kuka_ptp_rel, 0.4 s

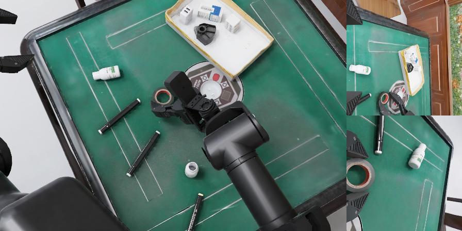R joints -62 -18 81 -87 -44 37 27, 424 194 33, 0 71 -71, 100 0 0, 62. L joints 37 25 82 -147 25 66 -73, 265 456 254, 76 -27 -59, -36 -93 -3, 108. Camera 166 -80 968, 24 21 -95, 67 -74 0

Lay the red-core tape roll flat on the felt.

R: PTP_REL {A1 0.68, A2 0.28, A3 0.50, A4 1.06, A5 0.67, A6 -1.16, A7 0.09}
R: GRIP(51.6)
